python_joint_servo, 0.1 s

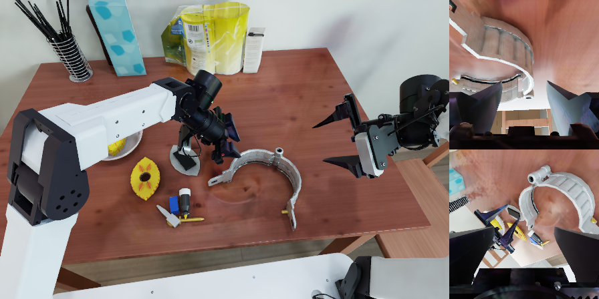R joints -24 76 60 -62 -45 -138, 278 -283 191, 41 62 -67, -70 -27 -67, 74. L joints -42 132 112 -44 29 -131, 358 -112 94, -3 -61 -79, 100 -8 2, 50. Camera -35 -37 623, 59 -6 -80, -11 -99 0
right.servo_j([-0.417, 1.322, 1.055, -1.076, -0.793, -2.407])
right.gripper.move(0.074)
left.servo_j([-0.741, 2.309, 1.961, -0.775, 0.506, -2.293])
left.gripper.move(0.050)

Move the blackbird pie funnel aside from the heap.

left.servo_j([-0.718, 2.333, 2.028, -0.957, 0.537, -2.028])
